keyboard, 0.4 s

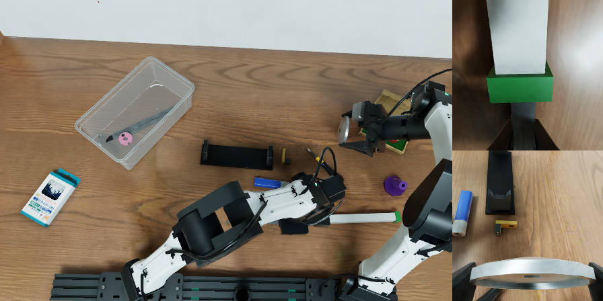R 310 755 392, -76 60 24, 18 -17 97, 76. L 179 919 201, 0 100 0, 2 0 -100, 14. Camera 933, 1 91 41, 100 -2 0

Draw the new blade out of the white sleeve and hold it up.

R> x14 L> a60 f1 s1 x14
